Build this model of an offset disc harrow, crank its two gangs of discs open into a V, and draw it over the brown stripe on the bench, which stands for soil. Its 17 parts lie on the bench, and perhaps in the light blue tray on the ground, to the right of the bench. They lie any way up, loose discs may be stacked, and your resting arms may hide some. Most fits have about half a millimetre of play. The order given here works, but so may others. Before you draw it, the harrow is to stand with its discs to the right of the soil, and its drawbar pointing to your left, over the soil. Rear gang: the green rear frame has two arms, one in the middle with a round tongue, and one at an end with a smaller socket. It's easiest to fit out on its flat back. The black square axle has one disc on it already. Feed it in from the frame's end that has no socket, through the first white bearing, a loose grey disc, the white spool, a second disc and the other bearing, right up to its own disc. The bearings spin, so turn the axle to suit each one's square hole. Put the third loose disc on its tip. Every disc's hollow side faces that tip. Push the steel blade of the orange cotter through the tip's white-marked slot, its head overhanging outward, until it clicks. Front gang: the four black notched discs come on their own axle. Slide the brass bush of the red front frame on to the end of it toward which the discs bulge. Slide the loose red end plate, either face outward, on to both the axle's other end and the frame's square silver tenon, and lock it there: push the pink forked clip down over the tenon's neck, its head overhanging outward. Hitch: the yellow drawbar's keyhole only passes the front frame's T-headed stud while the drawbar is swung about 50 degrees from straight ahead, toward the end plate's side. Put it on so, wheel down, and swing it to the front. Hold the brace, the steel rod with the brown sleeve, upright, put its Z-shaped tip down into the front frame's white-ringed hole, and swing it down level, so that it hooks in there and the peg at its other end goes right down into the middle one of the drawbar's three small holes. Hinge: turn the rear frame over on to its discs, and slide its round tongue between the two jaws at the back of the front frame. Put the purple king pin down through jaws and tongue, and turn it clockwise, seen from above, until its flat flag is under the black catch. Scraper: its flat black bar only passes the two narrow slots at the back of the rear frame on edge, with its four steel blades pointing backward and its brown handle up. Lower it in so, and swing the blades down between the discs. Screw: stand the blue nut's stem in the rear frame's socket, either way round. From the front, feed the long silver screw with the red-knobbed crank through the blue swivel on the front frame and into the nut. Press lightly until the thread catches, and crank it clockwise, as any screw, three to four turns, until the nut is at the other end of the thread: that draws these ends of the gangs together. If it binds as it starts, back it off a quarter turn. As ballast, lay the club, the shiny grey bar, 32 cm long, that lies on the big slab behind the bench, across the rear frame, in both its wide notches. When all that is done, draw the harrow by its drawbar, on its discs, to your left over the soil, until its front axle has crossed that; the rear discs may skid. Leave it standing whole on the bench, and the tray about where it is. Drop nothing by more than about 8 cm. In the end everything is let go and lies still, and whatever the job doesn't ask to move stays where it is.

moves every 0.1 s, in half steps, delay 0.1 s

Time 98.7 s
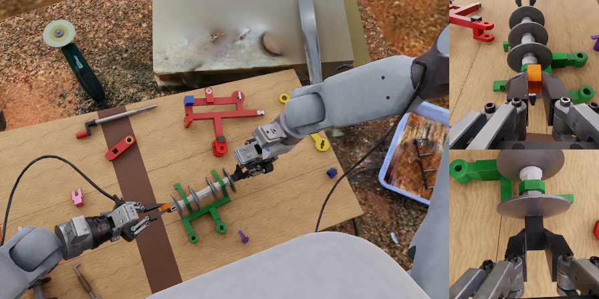C571 R511767319452585476454499589017e598629326 L471751300577549540544504410013e381648217

L498508499
L499504497
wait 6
L504508501
L509512504501498503490
